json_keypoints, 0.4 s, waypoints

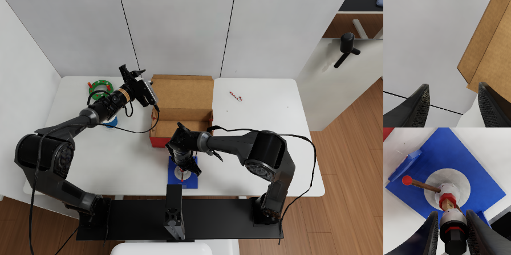R 150 -7 86, -2 0 -100, -70 -71 2, 25. L 440 133 251, 84 -44 -32, -52 -45 -73, 46. Camera -143 -25 933, 48 -2 -88, -1 -100 1
{"right": {"points": [152.9, -6.7, 205.6, 165.8, 9.1, 85.2, 134.2, -23.2, 86.1]}, "left": {"points": [339.5, 185.9, 290.1, 422.9, 118.3, 227.2, 457.1, 147.9, 275.4]}}

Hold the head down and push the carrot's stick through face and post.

{"right": {"points": [152.9, -5.9, 202.6, 163.3, 8.1, 82.3, 135.9, -19.9, 83.1]}, "left": {"points": [434.5, 251.8, 311.5, 524.2, 229.3, 230.2, 547.8, 265.6, 265.1]}}
